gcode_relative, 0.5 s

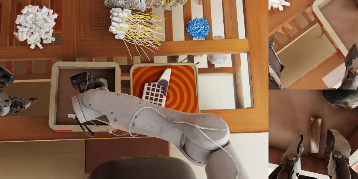R 364 118 21, 10 3 -99, 35 -94 0, 35. L 413 345 155, 58 -41 -70, -58 -82 0, 107. Camera 188 2 1223, 20 0 -98, -2 -100 0

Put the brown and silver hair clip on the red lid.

T1 G91 G1 X1.2 Y1.9 Z-2.7 A0.2 B-0.2 C0.2 S34.4
T2 G91 G1 X0.0 Y0.0 Z0.0 A0.0 B0.0 C0.0 S107.3
